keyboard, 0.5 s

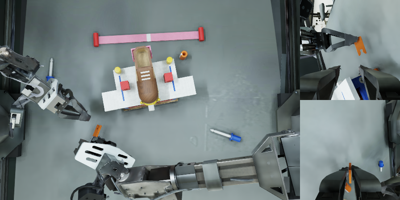R -154 652 -65, -50 81 29, -72 -58 38, 4. L -171 603 6, 60 57 -56, -44 82 37, 31. Camera 714, -1 100 7, 100 1 0

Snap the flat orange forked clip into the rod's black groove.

R> d50 r1 w10 i8 q17 l23 x4 L> d22 r30 w29 i27 e26 l13 x31
